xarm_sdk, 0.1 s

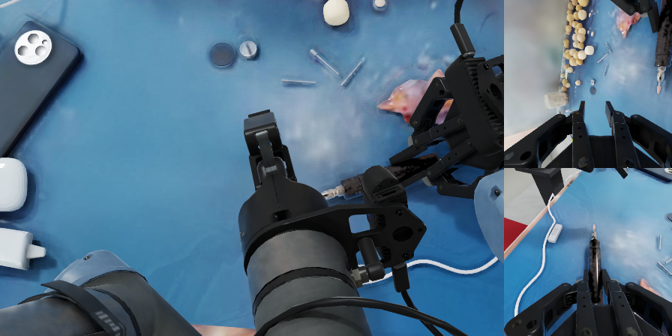R 354 -85 18, -24 61 -76, 93 38 0, 24. L 347 63 118, 77 22 -60, -56 -23 -80, 35. Camera 148 16 723, 27 9 -96, 8 -99 -7
right.set_servo_cartesian([353.5, -85.0, 18.5, 179.7, -40.7, 112.4])
right.set_gripper_position(232)
left.set_servo_cartesian([346.7, 63.1, 118.3, -126.9, -3.0, -71.9])
left.set_gripper_position(337)

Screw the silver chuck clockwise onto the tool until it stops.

right.set_servo_cartesian([353.5, -85.0, 18.5, 179.8, -40.7, 112.4])
right.set_gripper_position(390)
left.set_servo_cartesian([346.9, 63.2, 118.4, -126.9, -3.0, -71.9])
left.set_gripper_position(341)
